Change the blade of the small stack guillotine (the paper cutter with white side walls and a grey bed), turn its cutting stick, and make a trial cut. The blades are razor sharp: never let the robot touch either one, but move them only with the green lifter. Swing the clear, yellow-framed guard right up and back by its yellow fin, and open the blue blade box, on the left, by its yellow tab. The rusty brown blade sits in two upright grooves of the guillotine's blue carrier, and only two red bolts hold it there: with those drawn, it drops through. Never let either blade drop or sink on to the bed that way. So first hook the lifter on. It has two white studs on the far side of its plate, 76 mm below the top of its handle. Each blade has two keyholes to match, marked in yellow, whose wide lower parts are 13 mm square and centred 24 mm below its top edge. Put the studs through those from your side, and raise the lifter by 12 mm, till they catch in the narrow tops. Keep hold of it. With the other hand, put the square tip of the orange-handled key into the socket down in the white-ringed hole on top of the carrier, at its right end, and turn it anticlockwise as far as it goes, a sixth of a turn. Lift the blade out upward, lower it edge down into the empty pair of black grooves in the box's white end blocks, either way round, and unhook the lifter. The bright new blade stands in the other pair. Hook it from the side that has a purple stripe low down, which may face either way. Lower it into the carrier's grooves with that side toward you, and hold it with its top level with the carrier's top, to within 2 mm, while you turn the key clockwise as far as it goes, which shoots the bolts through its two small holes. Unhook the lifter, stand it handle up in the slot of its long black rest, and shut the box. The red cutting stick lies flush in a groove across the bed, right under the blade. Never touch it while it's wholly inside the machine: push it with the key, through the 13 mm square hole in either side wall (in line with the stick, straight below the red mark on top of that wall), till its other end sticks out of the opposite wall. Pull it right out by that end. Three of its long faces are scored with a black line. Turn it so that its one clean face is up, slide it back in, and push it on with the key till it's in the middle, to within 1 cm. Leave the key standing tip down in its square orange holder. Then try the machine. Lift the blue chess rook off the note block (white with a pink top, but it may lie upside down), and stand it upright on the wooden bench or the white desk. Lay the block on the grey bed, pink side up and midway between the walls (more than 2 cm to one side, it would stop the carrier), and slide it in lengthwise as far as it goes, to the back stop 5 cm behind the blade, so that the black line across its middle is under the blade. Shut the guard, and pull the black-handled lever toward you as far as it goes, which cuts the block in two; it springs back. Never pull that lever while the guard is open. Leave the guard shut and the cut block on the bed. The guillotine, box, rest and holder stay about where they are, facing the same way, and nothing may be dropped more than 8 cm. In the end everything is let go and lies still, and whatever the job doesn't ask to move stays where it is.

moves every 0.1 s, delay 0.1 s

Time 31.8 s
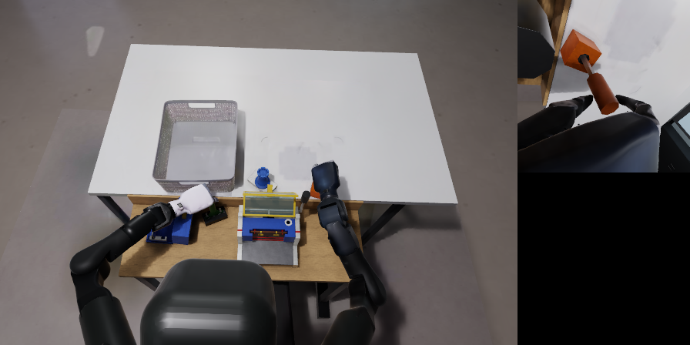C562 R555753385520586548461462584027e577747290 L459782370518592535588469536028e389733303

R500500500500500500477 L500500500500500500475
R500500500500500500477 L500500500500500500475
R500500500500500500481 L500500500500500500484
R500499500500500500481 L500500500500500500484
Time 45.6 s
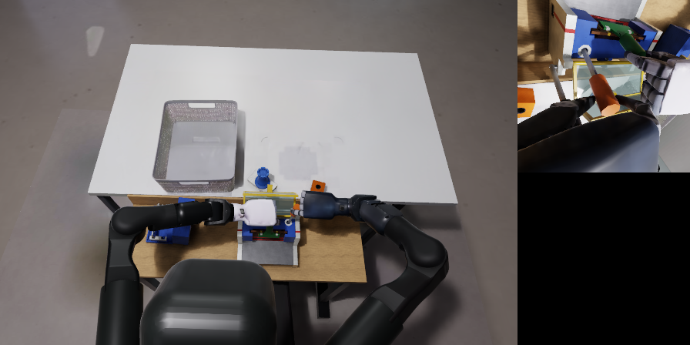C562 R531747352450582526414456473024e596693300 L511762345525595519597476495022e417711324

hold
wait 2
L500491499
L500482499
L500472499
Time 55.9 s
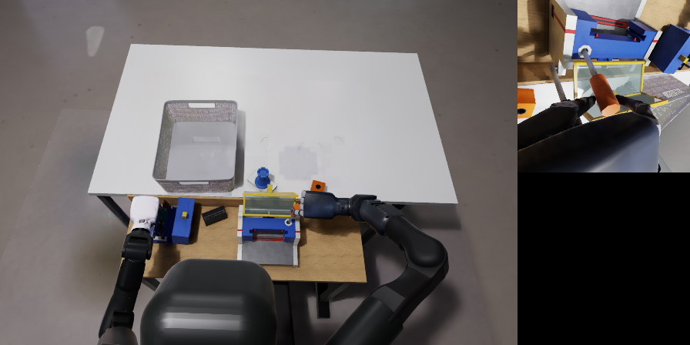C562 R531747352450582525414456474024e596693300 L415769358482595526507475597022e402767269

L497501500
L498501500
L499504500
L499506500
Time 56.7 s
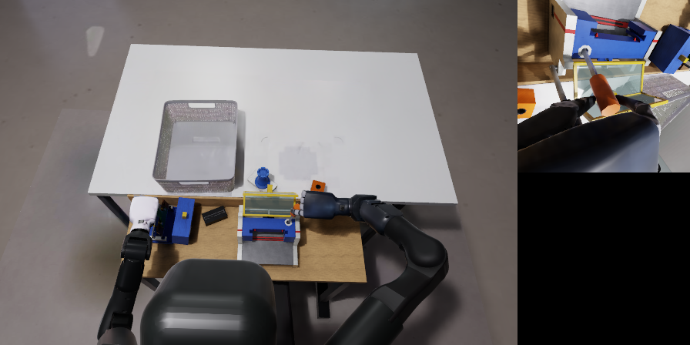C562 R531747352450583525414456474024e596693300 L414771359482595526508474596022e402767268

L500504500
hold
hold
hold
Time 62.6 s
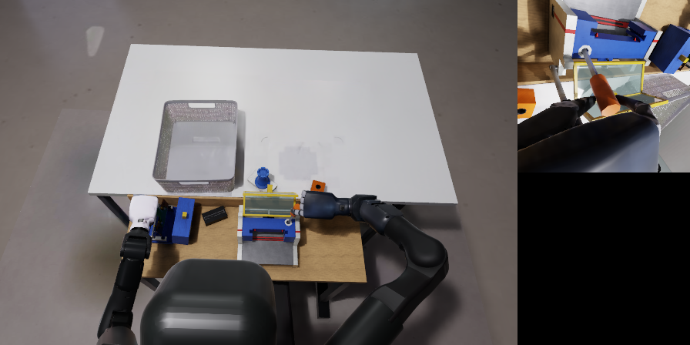C562 R531747352450583525414456474024e596693300 L414770359482595526507475597022e401766269

L500508499
L500506500
L500504500
hold
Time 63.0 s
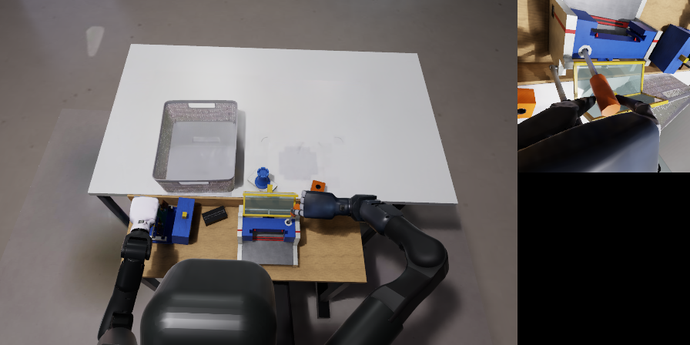C562 R531747352450583525414456474024e596693300 L414772359482595525507476597022e402767268

hold
hold
hold
L500497500
L500493500
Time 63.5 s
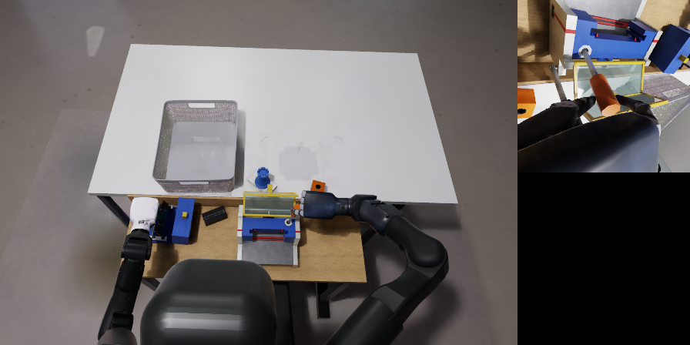C562 R531747352450583525414456474024e596693300 L414772359482595525507476597022e402767268

L500490500
L501489501
L501489501
L500489501
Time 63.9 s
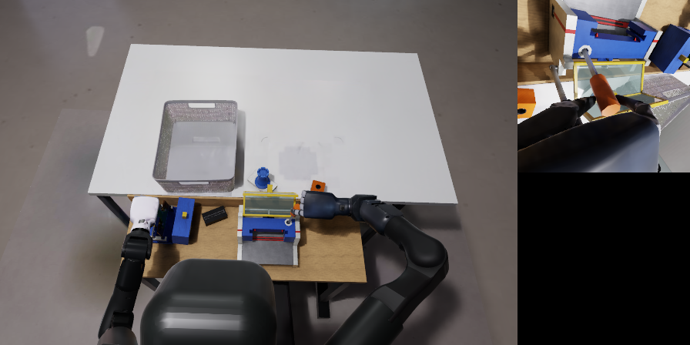C562 R531747352450583525414456474024e596693300 L415770358482595524507476597022e402767269

L499493501
L499499501
hold
hold
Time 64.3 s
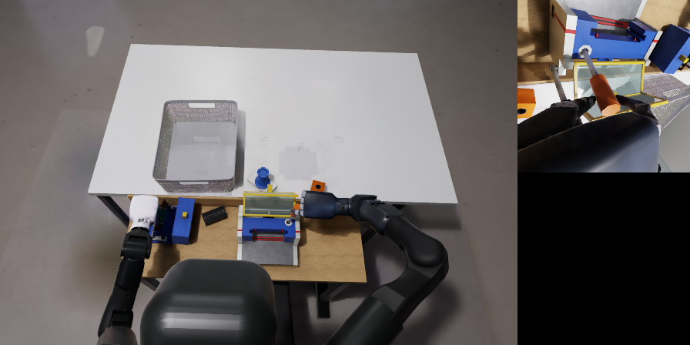C562 R531747352450583525414456474024e596693300 L414768359482595525507476597022e402766270

hold
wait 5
L500501500
L500503500
L500503499
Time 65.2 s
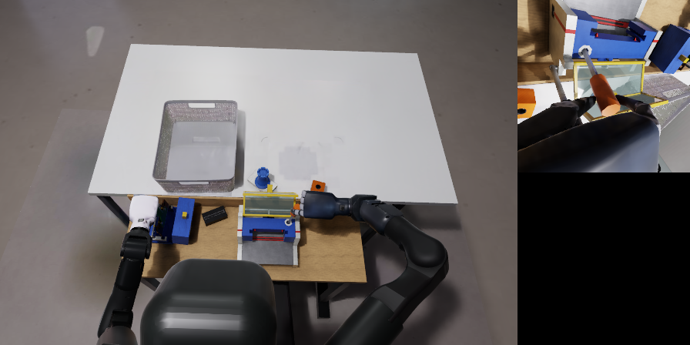C562 R531747352450583525414456474024e596693300 L414769359482595525507476597022e402766270

L500502499
L500504500
L500506500
L501506499
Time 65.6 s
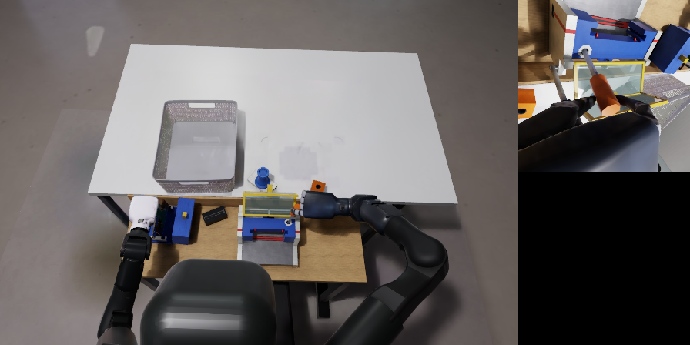C562 R531747352450583525414456474024e596693300 L414770359482595525507476597022e401766269

L501507499
L501508500
L501507500
L501504500
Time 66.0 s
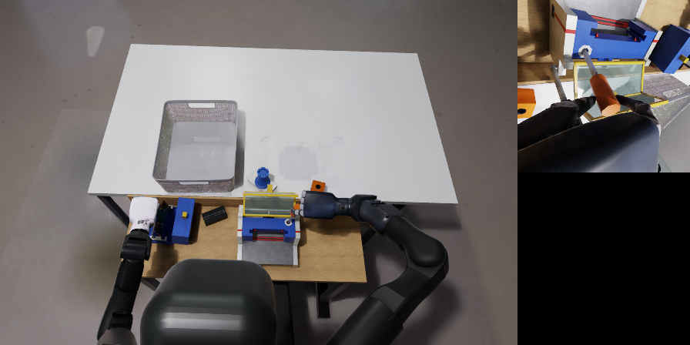C562 R531747352450583525414456474024e596693300 L414771358482595526507475597022e401767268

hold
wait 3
L501497500
L500494500
L500491500
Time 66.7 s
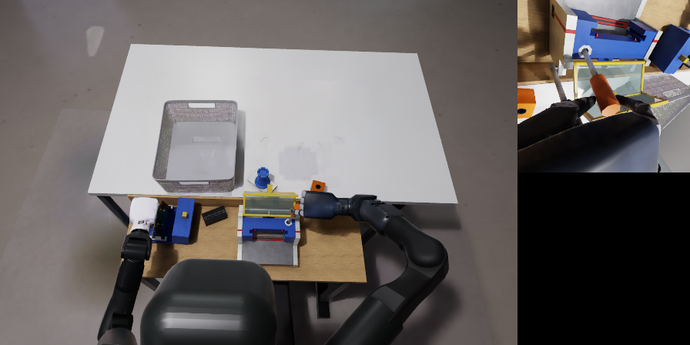C562 R531747352450583525414456474024e596693300 L414772358482595525507476597022e402767268

L501489501
L501489501
L500489501
L500494501
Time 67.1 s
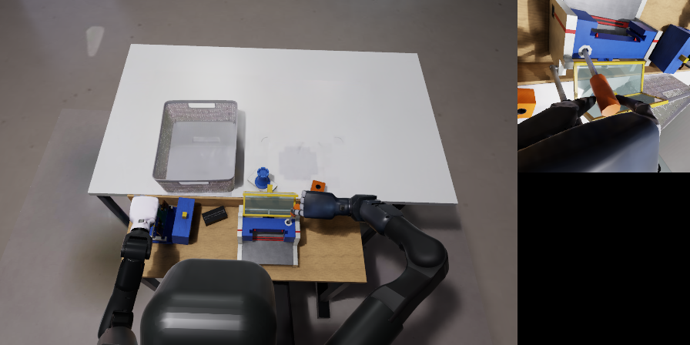C562 R531747352450583525414456474024e596693300 L414769358482595525507476597022e402766269

L500499501
hold
hold
hold
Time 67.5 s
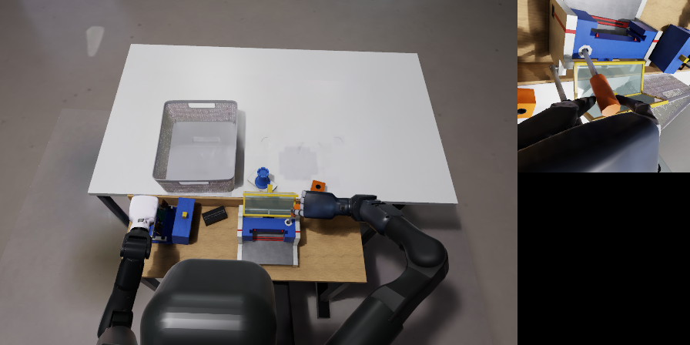C562 R531747352450583525414456474024e596693300 L414769358482595525507476597022e401766270

hold
L500501500
L501503500
L501503499
hold
L500503500
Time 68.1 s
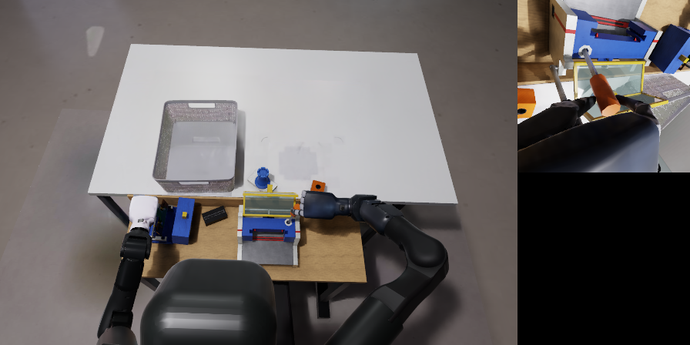C562 R531747352450583525414456474024e596693300 L414769358482595525507476597022e401766269

L500506500
L500505500
L500506499
L500507500
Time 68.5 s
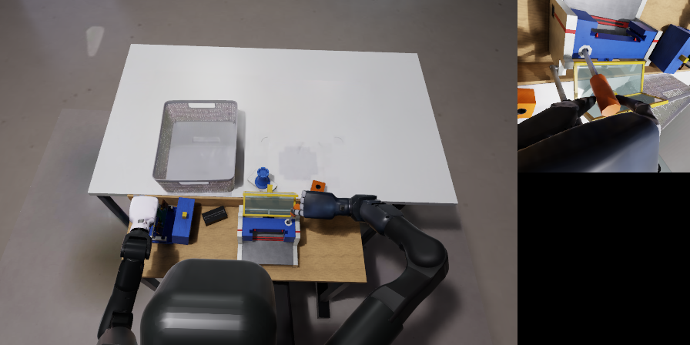C562 R531747352450583525414456474024e596693300 L414770359482595526507475597022e402767269

L500507499
L500504499
hold
hold
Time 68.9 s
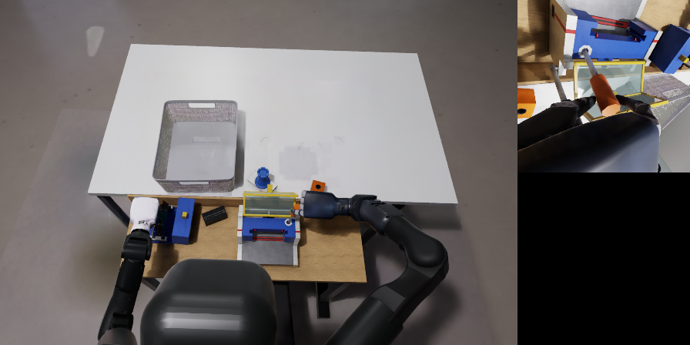C562 R531747352450583525414456474024e596693300 L414772358482595525507476597022e402767268

hold
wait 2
L500497500
L500493500
L500490501
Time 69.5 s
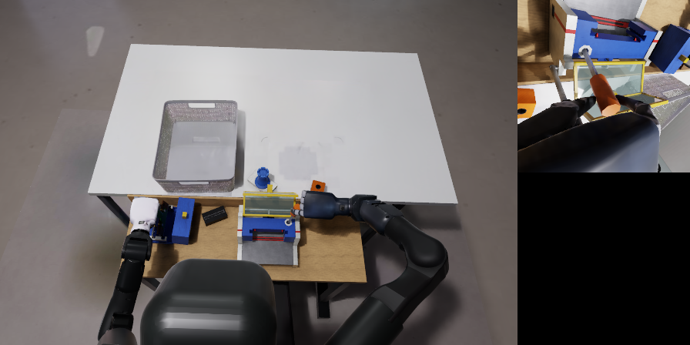C562 R531747352450583525414456474024e596693300 L414772358482595525507476597022e402767268

L500489501
L500489501
L500489501
L500493501
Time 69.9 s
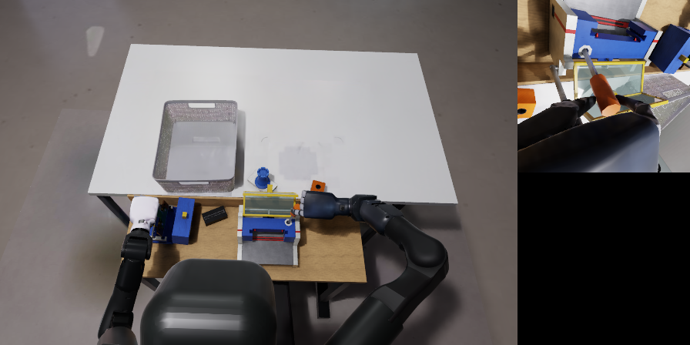C562 R531747352450583525414456474024e596693300 L414769358482595525507476597022e402767269

L500499501
hold
hold
hold
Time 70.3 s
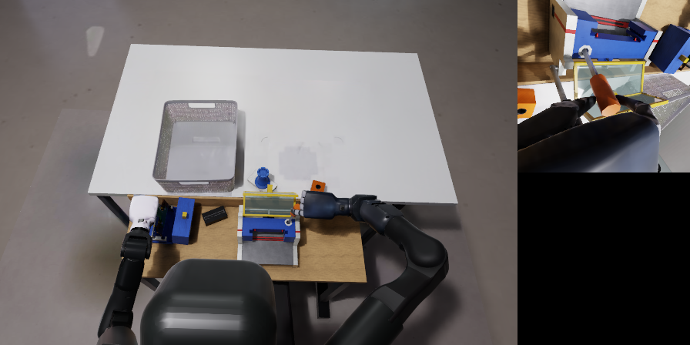C562 R531747352450583525414456474024e596693300 L414769358482595525507476597022e402766270

hold
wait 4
L500497499
L501494498
L501497498
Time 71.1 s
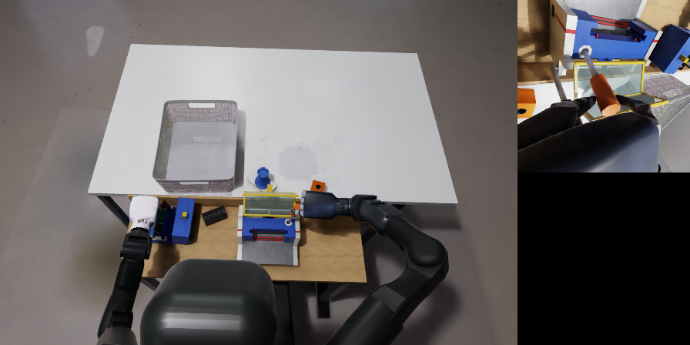C562 R531747352450583525414456474024e596693300 L414768358482595525507476597022e402766269

L501501499
L501505499
L501506499
L501505499
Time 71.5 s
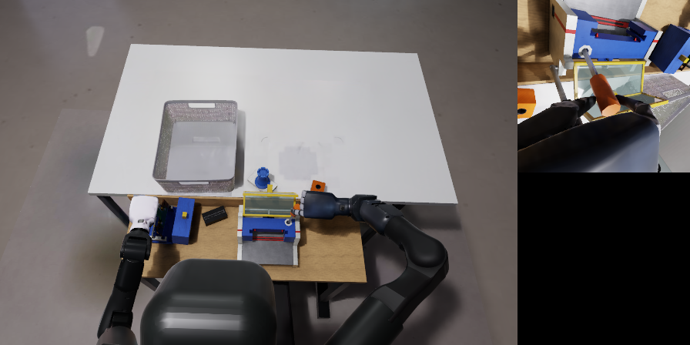C562 R531747352450583525414456474024e596693300 L415768358482595526508475597022e401766269

L501503499
hold
hold
hold
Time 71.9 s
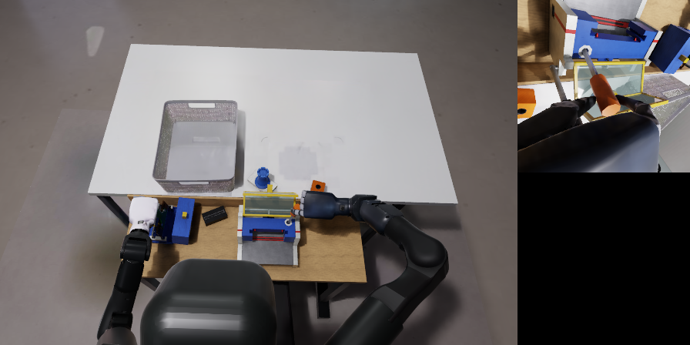C562 R531747352450583525414456474024e596693300 L414769357482595525507476597022e401767268

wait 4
L500501500
L500503500
L500505500
L500506500
L500506500
L500506500
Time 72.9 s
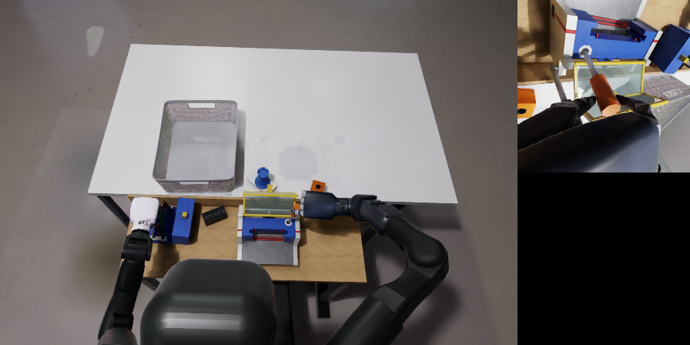C562 R531747352450583525414456474024e596693300 L414770358482595526508475597022e402767268

L499504500
L499502499
hold
hold
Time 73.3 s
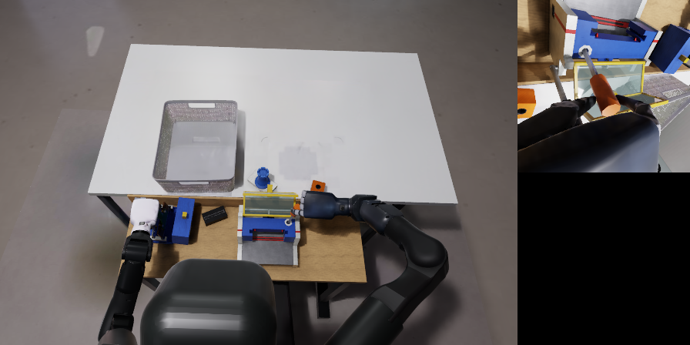C562 R531747352450583525414456474024e596693300 L414772357482595525507476597022e402767267

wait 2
L502505500500501502490
L503510501
L503512500499500502490
L502511500
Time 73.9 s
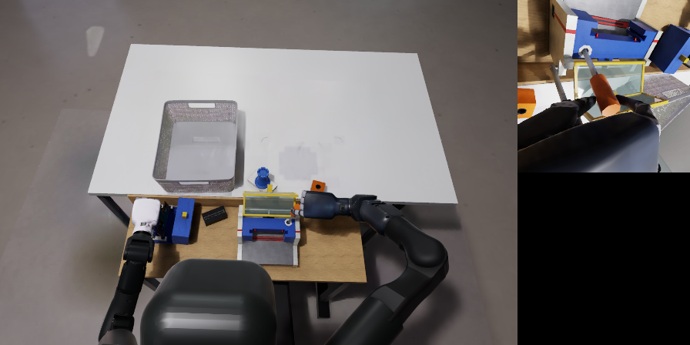C562 R531747352450583525414456474024e596693300 L415773358480594526509475596022e403768266

L502509500
L502509500500500501490
L501507499
L501507499
